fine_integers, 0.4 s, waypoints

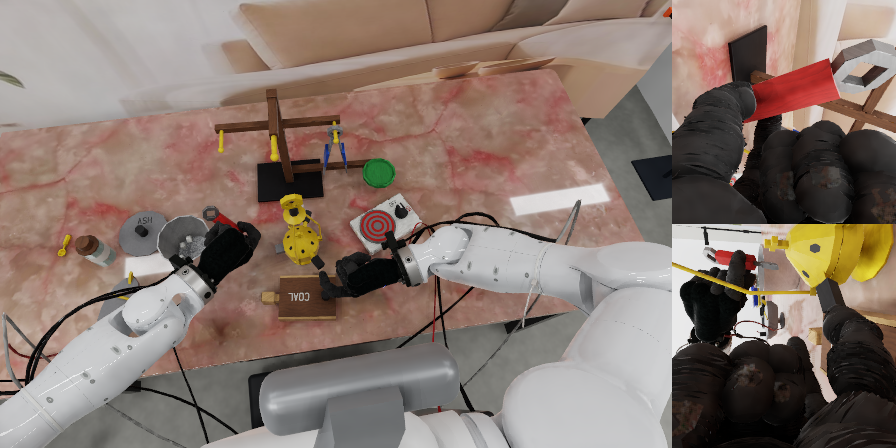R 335 -63 95, 48 57 -66, 50 -80 -33, 29, tips 10 -125 199, 7 -168 198, 8 -122 130, 21 -121 123, 31 -118 111. L 444 124 129, 62 -7 -78, 46 -78 43, 16, tips -1 126 186, -6 161 189, -1 122 125, 9 123 120, 18 125 100. Camera 78 -32 914, 40 -7 -91, -17 -99 0
33544,-6262,9508,-24258,-5140,-8794,2939,979,-12457,19949,736,-16807,19820,828,-12191,12964,2118,-12057,12329,3140,-11806,11124,44394,12437,12860,25818,8722,8716,1627,-146,12576,18634,-638,16117,18891,-94,12182,12541,870,12301,11976,1770,12487,10043

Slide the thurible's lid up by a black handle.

33536,-6264,9499,-24275,-5125,-8788,3232,1009,-12483,19935,752,-16775,19805,827,-12191,12963,2118,-12057,12328,3149,-11804,11136,48275,12425,14998,26381,3681,12625,0,-228,12587,18651,-638,16120,18892,-93,12182,12542,876,12299,11985,1775,12484,10049
